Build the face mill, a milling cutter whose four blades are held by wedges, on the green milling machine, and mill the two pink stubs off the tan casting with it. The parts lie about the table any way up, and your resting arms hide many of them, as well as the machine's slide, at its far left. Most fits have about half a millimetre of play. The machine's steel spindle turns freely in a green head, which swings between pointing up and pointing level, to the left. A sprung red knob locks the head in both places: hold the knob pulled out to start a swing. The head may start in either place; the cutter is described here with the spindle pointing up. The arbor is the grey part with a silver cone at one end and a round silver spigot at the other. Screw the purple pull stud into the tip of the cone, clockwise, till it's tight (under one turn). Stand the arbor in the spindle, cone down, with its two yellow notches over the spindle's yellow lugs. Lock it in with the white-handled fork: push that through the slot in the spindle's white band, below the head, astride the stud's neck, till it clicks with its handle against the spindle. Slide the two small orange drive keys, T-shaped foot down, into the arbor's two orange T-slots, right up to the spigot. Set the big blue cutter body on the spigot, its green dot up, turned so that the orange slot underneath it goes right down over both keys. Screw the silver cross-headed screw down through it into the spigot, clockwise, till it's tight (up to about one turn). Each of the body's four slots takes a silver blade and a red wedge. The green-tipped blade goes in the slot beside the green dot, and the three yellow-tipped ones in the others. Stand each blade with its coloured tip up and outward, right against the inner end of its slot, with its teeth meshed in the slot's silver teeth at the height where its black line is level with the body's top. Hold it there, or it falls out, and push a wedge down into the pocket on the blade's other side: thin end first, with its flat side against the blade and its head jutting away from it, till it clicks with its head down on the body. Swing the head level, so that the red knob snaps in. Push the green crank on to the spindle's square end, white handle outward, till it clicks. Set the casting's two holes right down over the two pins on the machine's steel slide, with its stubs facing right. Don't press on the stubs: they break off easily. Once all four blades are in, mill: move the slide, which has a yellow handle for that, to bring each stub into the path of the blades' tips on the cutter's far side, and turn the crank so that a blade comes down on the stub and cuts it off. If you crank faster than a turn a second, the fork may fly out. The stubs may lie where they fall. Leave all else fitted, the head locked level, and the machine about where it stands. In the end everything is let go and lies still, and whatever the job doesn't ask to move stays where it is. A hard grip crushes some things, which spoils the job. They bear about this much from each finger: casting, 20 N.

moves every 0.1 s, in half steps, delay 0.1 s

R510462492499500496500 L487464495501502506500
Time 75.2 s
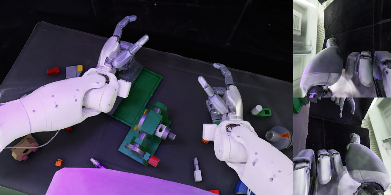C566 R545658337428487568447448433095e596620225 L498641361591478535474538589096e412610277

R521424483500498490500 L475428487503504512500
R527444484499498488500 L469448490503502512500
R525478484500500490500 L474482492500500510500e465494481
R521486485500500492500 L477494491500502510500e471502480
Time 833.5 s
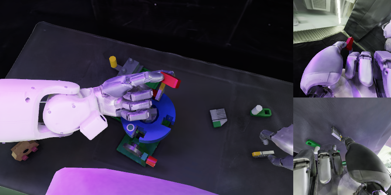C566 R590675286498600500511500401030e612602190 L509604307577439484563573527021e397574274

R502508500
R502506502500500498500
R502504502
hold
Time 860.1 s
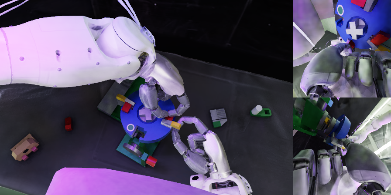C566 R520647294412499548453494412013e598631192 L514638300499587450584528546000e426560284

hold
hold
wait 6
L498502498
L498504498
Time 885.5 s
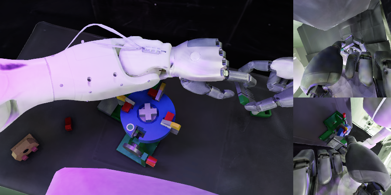C566 R558620306439577481501476403057e611588213 L550619309578561487562424520027e431588288

L504504499
L505504497
L506504499e509492502
L506506499e511492502
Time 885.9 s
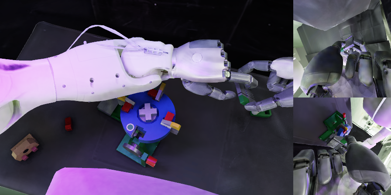C566 R558620306439577481501476403057e611588213 L551620309578561487562424520027e432588288

L506502499
L502502500500500500472
L500500500500500500472
hold
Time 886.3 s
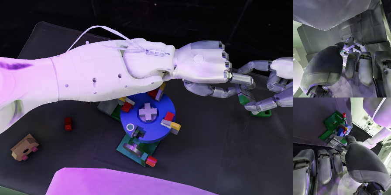C566 R558620306439577481501476403057e611588213 L552620309578561487562424520007e433587288

hold
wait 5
R500500500500500500522
R500500500500500500522
R500500500500500500518
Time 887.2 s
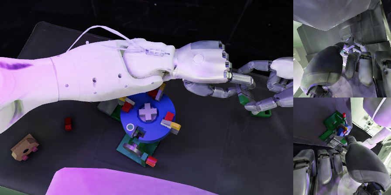C566 R558620306439577481501477403064e611588213 L552620309578561487562424520007e433587288

hold
hold
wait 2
R504496501 L489500505498498502496
R509490502 L477498507497496507496
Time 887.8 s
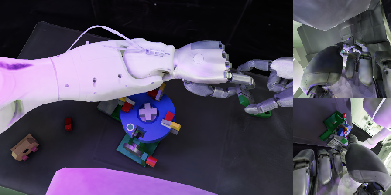C566 R558620306439577481501476403074e611588213 L552620309578561487562424520007e432587288

R509486504 L474498510499494506496
R509486504 L474496512499494504496
R511486504 L474498510497494507496
R511486504 L474498510499494506496
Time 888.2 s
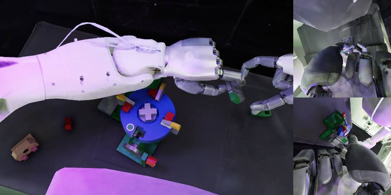C566 R560618306439576481501476403074e611588214 L547620310576564489565427523007e428585288

R509486504 L474496512499494506496
R509488504 L474496512497494507496
R507492503e500484502 L483498508
Re500482500 L483498506498496502496
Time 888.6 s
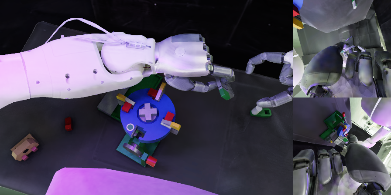C566 R562615307439576480501476403074e611586214 L541619312573568491567431527007e422582287

L477498507499496504496
L474498512499494506496
L474498510499494506496
L474496510499494506496
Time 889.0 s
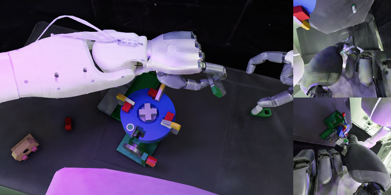C566 R563615307439577481501476403074e611584214 L536619314571570493569434530007e418580285

L474498510499494506496
L474498510499496504496
L474498510497496505496
L483498506
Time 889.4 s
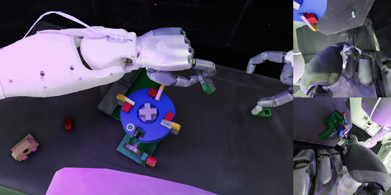C566 R563615307439577481501476403074e611584214 L530619316568573494571437533007e414578284

Re500486500 L483498506499496504496
Re500484500 L477498507499494506496
L474496512499494506496
L474496512499494506496
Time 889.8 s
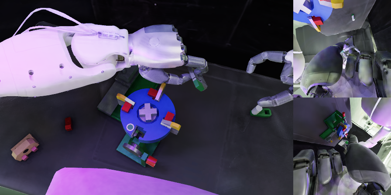C566 R563614307439577481501477403074e611583214 L526618317565576496572440536007e410576282

L474498510499496506496
L474498510499496506496
L473498508497494505496
L473496508497494505496
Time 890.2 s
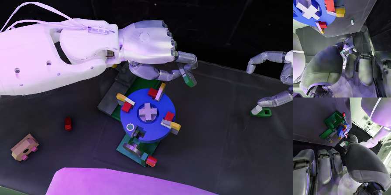C566 R563615307439577481501476403074e611583214 L520618319562579497573444539007e407575280

L483498508
L483498508501496504496
Re500488500 L477500507499496506496
Re500486500 L474500510499494506496
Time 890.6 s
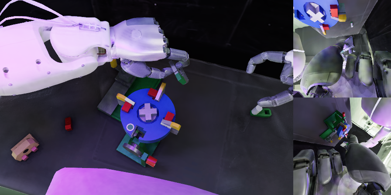C566 R563615307439577481501476403074e611582214 L516617320559581498574447542007e404574278

L473500508497494507496
L474500510497494507496
L474500510499496504496
L474498510499496504496
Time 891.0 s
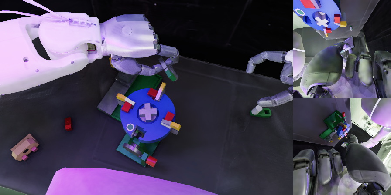C566 R563615307439577481501477403074e611581214 L510617322555583500574451545007e400572276

L473500508499494506496
L483500506
L483502508499496504496
L477506507497496507496
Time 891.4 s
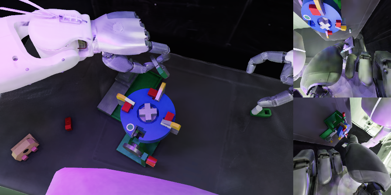C566 R563615307439577481501476403074e611581214 L506617324552585501575454548007e398572274

L475506508499496506496
L475506508499496504496
Re498488500 L474506510499494504496
Re498486500 L474506510499494506496
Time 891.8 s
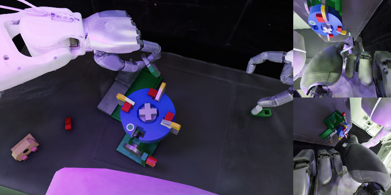C566 R563615307439577481501476403074e611581214 L500618326548587501575458551007e396571273

L475506510497496507496
L475508508497496507496
L485504505
L485506505500496502496
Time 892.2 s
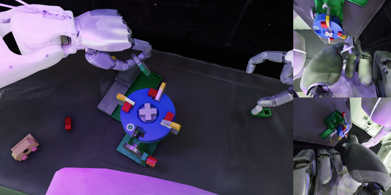C566 R563615307439577481501477403074e611579214 L495620327544590502575462554007e394571271

L479514507499496504496
L477516509499496504496e497494495
L479514507499496504496
L479512509499496504496
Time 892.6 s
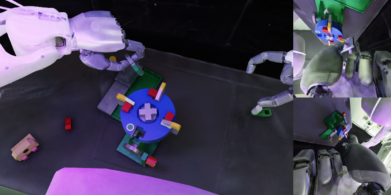C566 R563615307439577481501476403074e611579214 L491623329542591502574464557007e393571270

L477516509499496506496
L477516507499496506496
L477514507499494504496
L487508505
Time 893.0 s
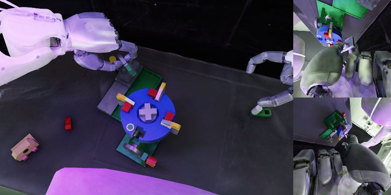C566 R563615307439577481501476403074e611579214 L486626330538592503574468559007e391571269

L489510505499498504496
Re498488500 L483518506499498504496
Re498488500 L481520506499496504496
L481520506499496504496
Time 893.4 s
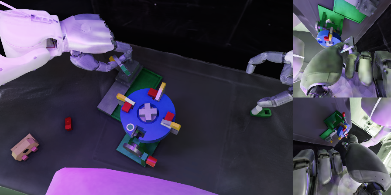C566 R563615307439576481501476403074e611578214 L483628331535593503573470561007e391571268

L481518508499496504496
L481520506499496504496
L481520506499496504496
L479520509499496504496
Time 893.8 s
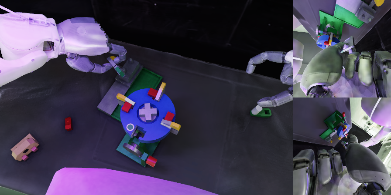C566 R563615307439577481501476403074e611578214 L479632332532595503572473563007e390572268

L487512505
L488512503498498502496
L483518506499496504496
L481522506499496506496
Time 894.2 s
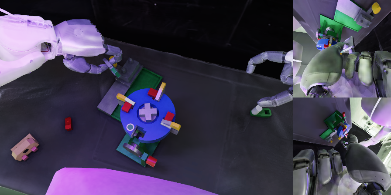C566 R563615307439577481501476403074e611578214 L476636334530595503572475565007e390572268

L481520506
L481520506499496504496
L481520506499496504496
L481520508499496504496
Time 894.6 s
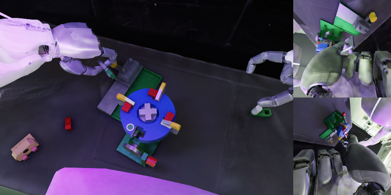C566 R563615307439577481501476403074e611578214 L472639335527596503571478567007e389573267

L481520506499496504496
L488514503
L489512505498498502496
Re498488500 L483518508499496504496
